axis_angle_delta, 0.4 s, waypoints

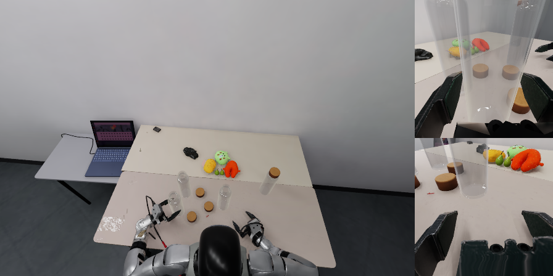R 214 -118 36, 76 59 -28, 61 -79 -1, 81. L 234 207 103, 63 -78 -3, -78 -63 1, 63. Camera -86 37 1017, 64 3 -77, 6 -100 0

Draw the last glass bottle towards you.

right position: 3.5 -6.8 0.1; rotation: 0.09 -0.19 -0.98 9.9; gripper: 8.1
left position: 0.0 0.0 0.0; rotation: 0.43 0.88 0.17 0.8; gripper: 2.2
